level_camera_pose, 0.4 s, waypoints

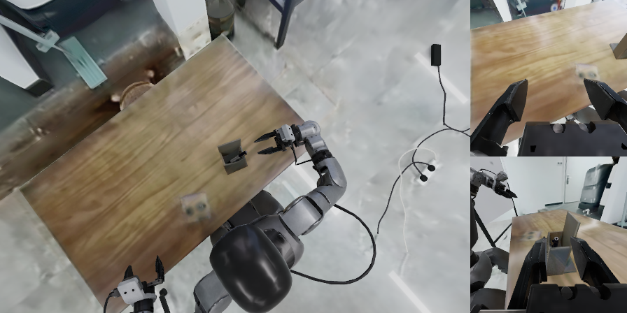R 78 813 158, -95 2 -31, -30 4 95, 32. L -264 774 -196, -25 59 76, 94 -3 34, 80. Camera 965, 0 99 15, 100 0 0
R519703290405502469470504595032 L434693201475559576594497534080

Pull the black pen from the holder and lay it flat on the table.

R509711285405503468468505595031
